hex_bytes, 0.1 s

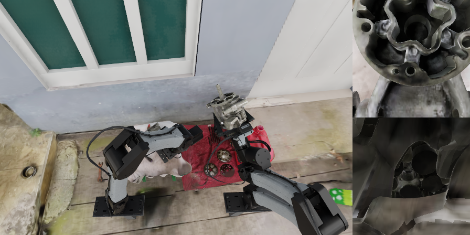R 181 570 409, -41 -56 72, 91 -24 33, 92. L -39 861 396, -32 90 31, 73 2 68, 98. Camera 900, 0 83 56, 100 1 0

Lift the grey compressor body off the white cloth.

80080080080080080078F7A38077C87DF805853000
